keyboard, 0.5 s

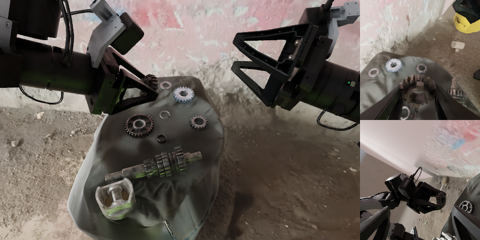R 90 208 301, -89 -8 45, 17 86 48, 78. L -51 288 326, 81 49 32, 42 -9 -90, 42. Camera 408, 2 75 66, 100 -2 0

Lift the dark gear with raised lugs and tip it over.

R> a31 r2 s31 q9 L> d5 r30 s54 i25 e14 l13 x42
